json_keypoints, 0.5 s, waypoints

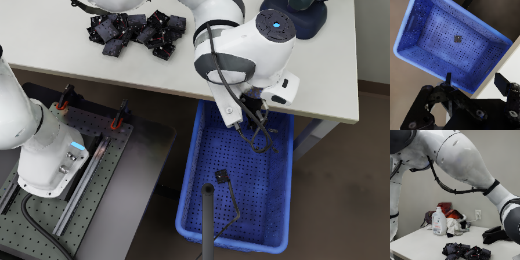R 215 -508 123, 0 -1 -100, 80 60 0, 78. Camera -152 -481 831, 37 12 -92, 30 -95 0
{"arm": {"points": [214.3, -507.7, 242.9, 175.8, -537.9, 122.9, 253.9, -478.8, 122.9]}}

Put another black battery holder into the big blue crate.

{"arm": {"points": [386.8, -428.8, 236.5, 359.7, -465.7, 115.4, 403.1, -378.3, 118.3]}}
